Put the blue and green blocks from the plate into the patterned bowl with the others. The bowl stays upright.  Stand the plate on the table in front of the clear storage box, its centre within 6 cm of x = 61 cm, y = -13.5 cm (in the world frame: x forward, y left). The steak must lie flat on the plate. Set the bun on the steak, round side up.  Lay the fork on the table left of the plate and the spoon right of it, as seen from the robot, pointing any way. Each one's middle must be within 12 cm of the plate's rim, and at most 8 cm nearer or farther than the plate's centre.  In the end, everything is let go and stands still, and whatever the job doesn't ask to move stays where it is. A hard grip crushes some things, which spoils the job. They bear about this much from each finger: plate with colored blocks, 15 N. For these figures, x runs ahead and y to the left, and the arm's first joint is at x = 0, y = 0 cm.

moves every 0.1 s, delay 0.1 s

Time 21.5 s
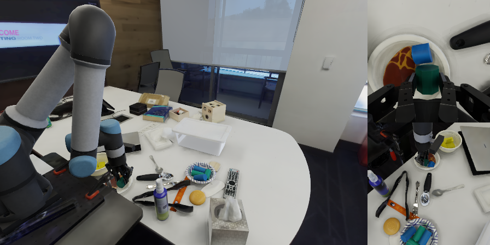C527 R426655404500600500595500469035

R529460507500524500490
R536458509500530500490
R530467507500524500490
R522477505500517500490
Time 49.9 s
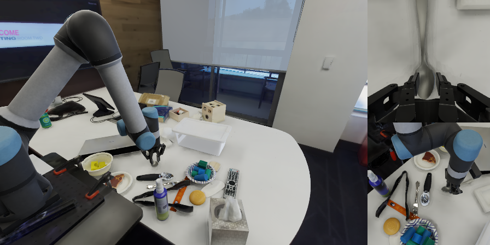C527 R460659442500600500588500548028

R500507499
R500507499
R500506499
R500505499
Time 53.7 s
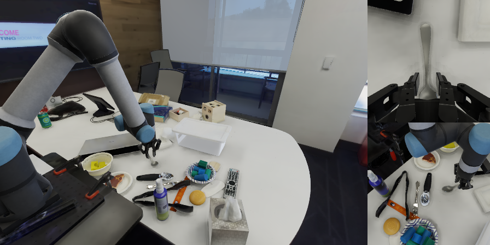C527 R453658452499600500587501549028

R499505502
R499504502
R499504503
R500503503
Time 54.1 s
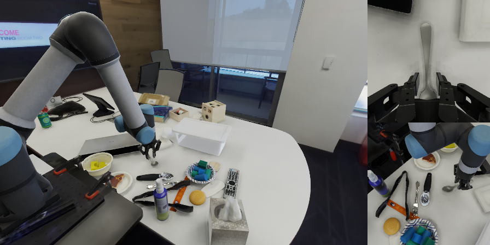C527 R452659452499600500587501549028

R500503503
R500503503
R499503503
R499503503
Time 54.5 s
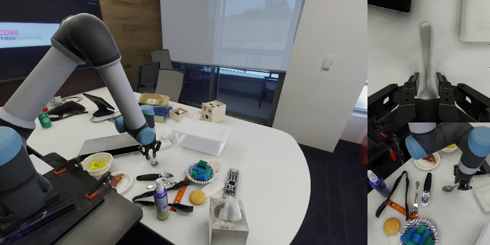C527 R452660452499600500587501549028

R499503502
R499503502
R499503502
R500503503
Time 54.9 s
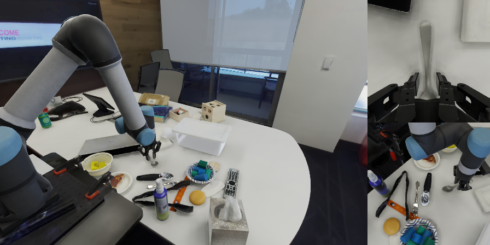C527 R452661452499600500587501549028

R500502503
R500501503
R500500503
R499499502
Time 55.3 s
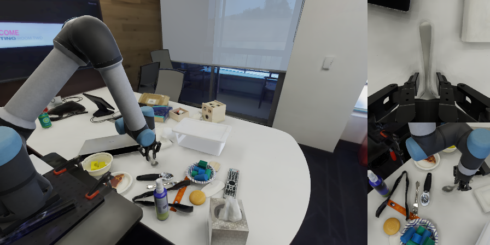C527 R452662452499600500587501549028

R499499502
R499499502
hold
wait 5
R501500500500499500472
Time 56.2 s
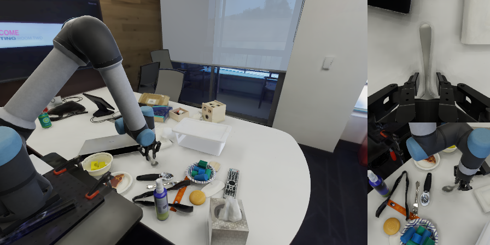C527 R452662453499600500587501549028

R501500500500499500472
R501500500500499500472
hold
R500500499499500501485
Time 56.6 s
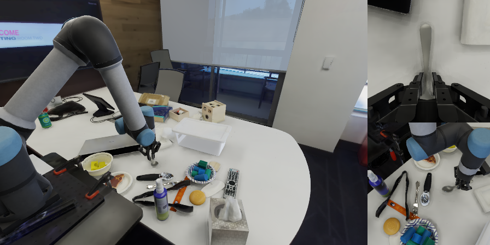C527 R452662453500600500587500550012

R500500499499500501491
R500500499500500500491
R500500499500500500491
hold
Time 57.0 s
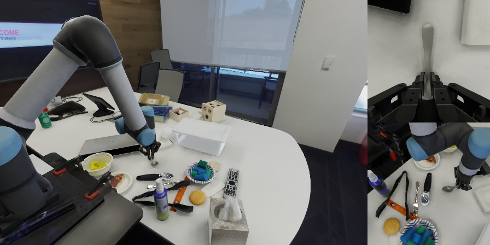C527 R452662453499600500586501550009

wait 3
R500481499
R500462500
R511452498
R522449497
R521461497
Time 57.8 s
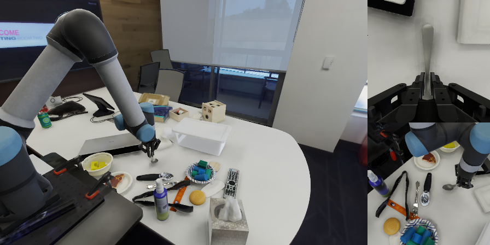C527 R453655453499600500586501550009

R517474498
R511484499
R506491500
R503496501
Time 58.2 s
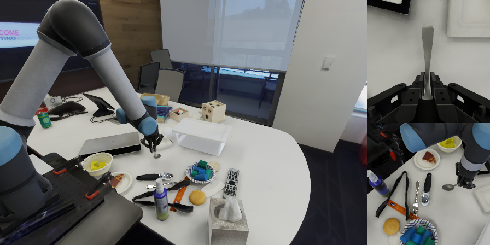C527 R457647452499600500586501550009

hold
hold
R499502501
R499503501
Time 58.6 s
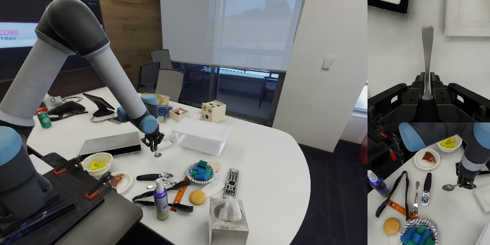C527 R458646452499600500586501550009

R498503500
R498503500
R498503500
R498502500
R498501499
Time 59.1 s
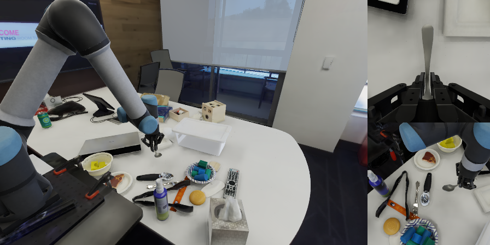C527 R458647452500600500587500550009

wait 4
R503500500500502500491
R513501500500508500491
R528501500500517500491
R545502500500527500491
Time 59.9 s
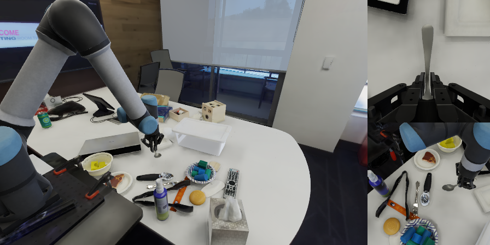C527 R458647452499600500588501548009

R562503498500537500491
R576504496500545500491
R586505492500551499491
R592505488500555499491
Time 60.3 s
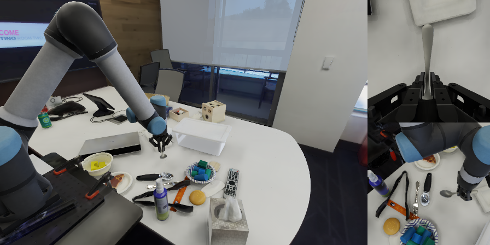C527 R471648452499600500597501523009

R593504484500555499491
R589504481500553499491
R581503479500549500491
R569503480500541500491
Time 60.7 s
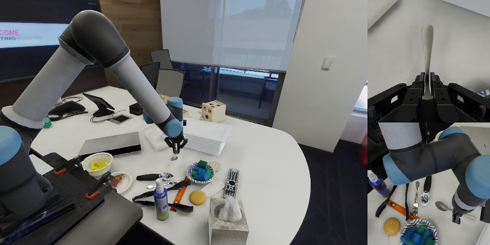C527 R492649449500600500598500478009

R552502483500531500491
R535501488500521500491
R522501493500512500491
R513500496500507500491
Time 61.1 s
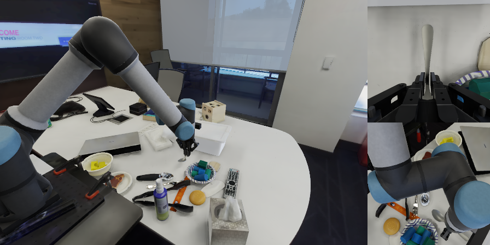C527 R505649445500600500588500452009

R508500497500503500491
R505500498
R504500498
R503500499
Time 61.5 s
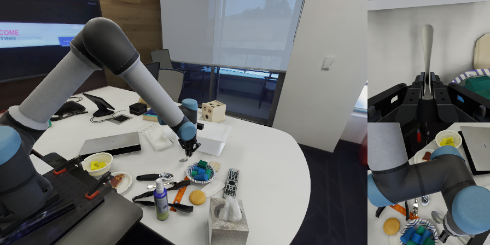C527 R507649444499600500586500448009

R502500499
hold
hold
hold
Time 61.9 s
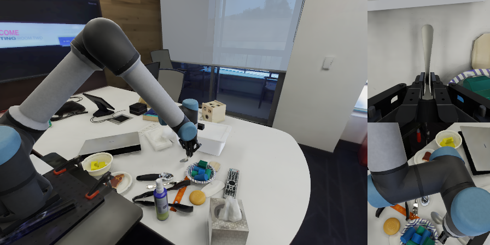C527 R508649444500600500585500448009

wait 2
R499506501
R499512501
R499518501
R499522501
R500523501
R500524501
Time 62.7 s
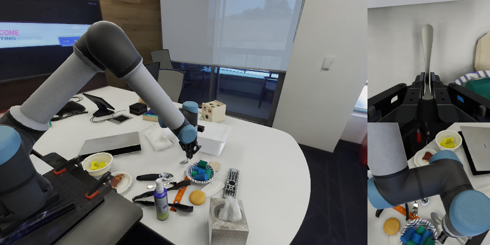C527 R508653444499600500585501448009

R500524501
R500519501
R500515501
R500512501
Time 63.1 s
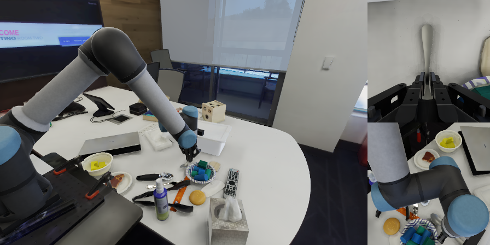C527 R508659444499600500585501448009

R500509501
R500506501
R500504501500500499515
R500502501500500499515
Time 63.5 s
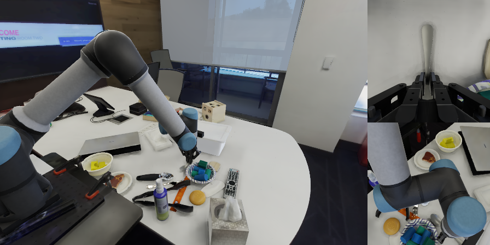C527 R507661444499600500585501448009

R500501501500500500515
R499501501500500500515
R499499501500500500507
R499497501
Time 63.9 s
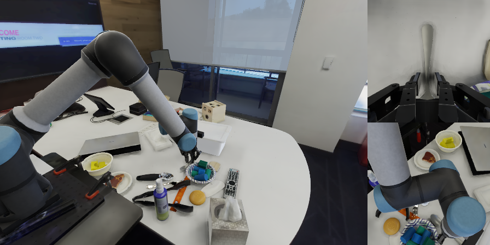C527 R508661444500600500585500448024

R499486501
R499474500
R489462493496496501526
R478453486493492502526
R468448480490488503526
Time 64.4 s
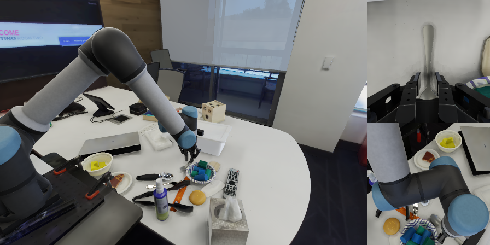C527 R507657443500600499586500449024

R461445476488485504526
R458444474487484504513
R456443472486483504500
R466456478489487503500
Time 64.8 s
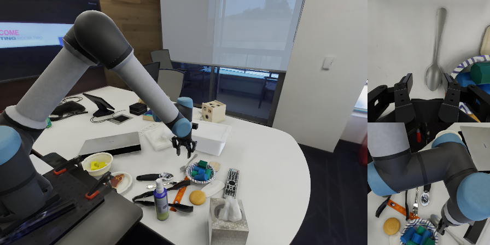C527 R498645438497599490591498458050

R476469485492491502500
R486481492496495501500
R493489496498497500500
R497493498
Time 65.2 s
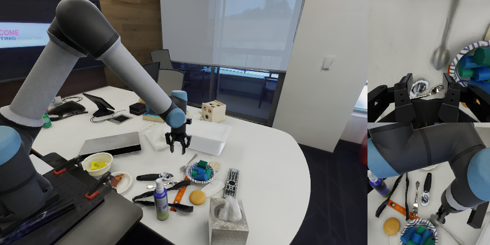C527 R492638434496598482594498467050

R498495499
R499496500
R500497500
hold
